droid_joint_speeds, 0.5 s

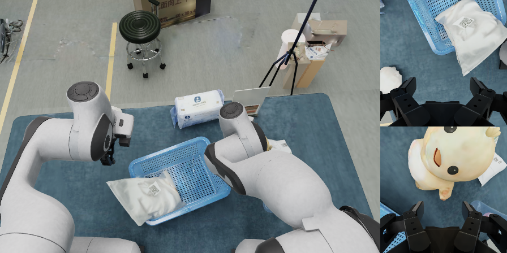R joints -12 -13 27 -153 -11 132 -2, 368 -197 156, -8 -27 -96, -34 -90 28, 60. L joints 0 -41 0 -154 1 113 46, 329 254 305, -1 2 -100, -100 2 1, 85. Camera -11 4 1142, 46 1 -89, 4 -100 1

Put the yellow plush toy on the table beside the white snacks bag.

[0.06, -0.15, -0.01, 0.19, 0.11, -0.35, -0.07, 0.29, 0.00, 0.00, 0.00, 0.00, 0.00, 0.00, 0.00, 0.00]
